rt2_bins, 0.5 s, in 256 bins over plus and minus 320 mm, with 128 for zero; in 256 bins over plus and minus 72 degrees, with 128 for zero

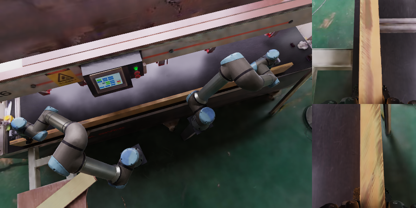R 110 -986 92, -10 -35 -93, -98 19 4, 28. L 476 925 92, 3 40 -92, 98 -19 -5, 29. Camera -119 172 1387, 29 -15 -94, -46 -89 0

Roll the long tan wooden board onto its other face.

0 130 128 124 128 131 128 128 130 128 124 129 131 128 128
